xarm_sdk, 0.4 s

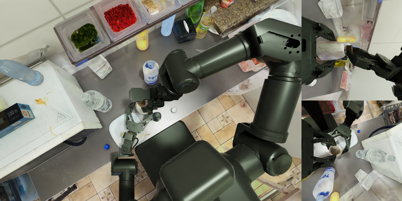R 355 2 237, 19 37 -91, 89 -45 0, 38. L 367 -6 171, 65 -76 -3, -76 -65 0, 74. Camera 238 29 1006, 14 -8 -99, -51 -86 0
right.set_servo_cartesian([354.9, 2.4, 237.5, 179.8, -24.5, 63.1])
right.set_gripper_position(337)
left.set_servo_cartesian([367.4, -6.3, 171.1, -171.9, -88.2, -57.9])
left.set_gripper_position(664)

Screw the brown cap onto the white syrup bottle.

right.set_servo_cartesian([352.5, 7.0, 239.0, 179.9, -24.7, 24.9])
right.set_gripper_position(237)
left.set_servo_cartesian([368.0, -6.0, 171.0, -175.0, -88.2, -54.7])
left.set_gripper_position(561)
